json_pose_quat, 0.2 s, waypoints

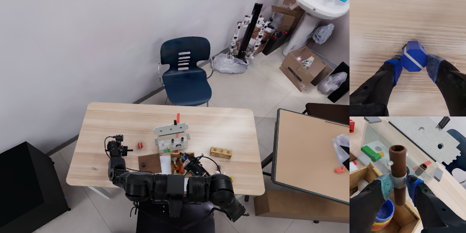R 254 -26 144, 76 61 -21, 63 -63 46, 16. L 290 360 27, 16 1 -99, 5 -100 0, 29. Camera -176 15 1324, 50 2 -86, 4 -100 1
{"right": {"position": [0.254, -0.026, 0.144], "rotation": [0.060, -0.648, -0.428, -0.627], "gripper": 0.016}, "left": {"position": [0.290, 0.360, 0.027], "rotation": [0.003, -0.996, -0.025, -0.083], "gripper": 0.029}}

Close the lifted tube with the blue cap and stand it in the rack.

{"right": {"position": [0.253, -0.027, 0.150], "rotation": [0.052, -0.648, -0.414, -0.637], "gripper": 0.002}, "left": {"position": [0.290, 0.354, 0.047], "rotation": [-0.002, -0.996, -0.019, -0.087], "gripper": 0.015}}
